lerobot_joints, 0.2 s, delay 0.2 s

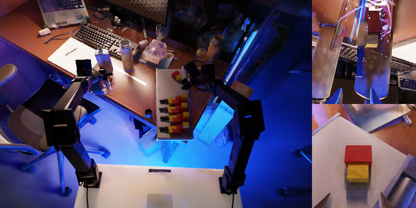R joints 14 114 82 -8 -21 -18, 518 -116 85, 60 52 -61, 66 -75 0, 49. L joints 6 98 72 -12 11 177, 496 323 140, 77 -9 -63, -1 99 -16, 29. Camera -137 27 897, 52 1 -86, 4 -100 1
{"right_j1.pos": 13.6, "right_j2.pos": 114.4, "right_j3.pos": 82.5, "right_j4.pos": -7.6, "right_j5.pos": -20.6, "right_j6.pos": -18.2, "right_grip.pos": 56, "left_j1.pos": 6.2, "left_j2.pos": 97.6, "left_j3.pos": 72.0, "left_j4.pos": -12.0, "left_j5.pos": 10.8, "left_j6.pos": 176.6, "left_grip.pos": 33}

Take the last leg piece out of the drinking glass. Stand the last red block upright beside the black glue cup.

{"right_j1.pos": 15.2, "right_j2.pos": 121.2, "right_j3.pos": 87.5, "right_j4.pos": -5.6, "right_j5.pos": -19.4, "right_j6.pos": -17.1, "right_grip.pos": 56, "left_j1.pos": 5.4, "left_j2.pos": 103.6, "left_j3.pos": 70.1, "left_j4.pos": 0.9, "left_j5.pos": 10.0, "left_j6.pos": 177.7, "left_grip.pos": 34}
